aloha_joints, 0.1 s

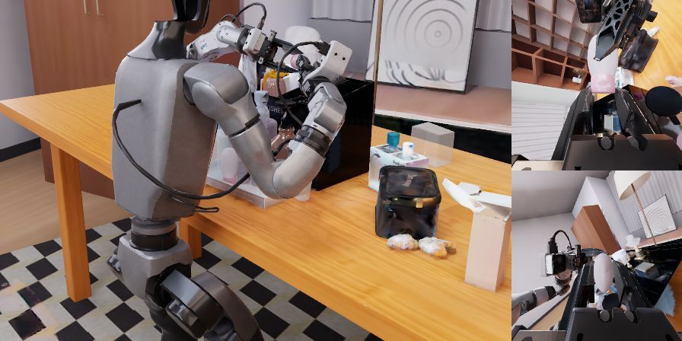R joints -31 -21 -19 -25 81 55 18, 297 -44 299, 47 83 31, 83 -29 -48, 26. L joints -60 57 -21 -25 -10 14 -46, 312 -1 290, 44 -86 -26, -47 2 -88, 30. Camera -593 -972 530, 59 73 -35, 78 -63 1
[-1.039, 0.990, -0.374, -0.437, -0.169, 0.246, -0.809, 0.38, -0.537, -0.373, -0.338, -0.438, 1.414, 0.953, 0.321, 0.32]

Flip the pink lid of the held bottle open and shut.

[-1.057, 0.979, -0.409, -0.475, -0.120, 0.320, -0.770, 0.31, -0.530, -0.369, -0.338, -0.469, 1.387, 0.941, 0.290, 0.16]
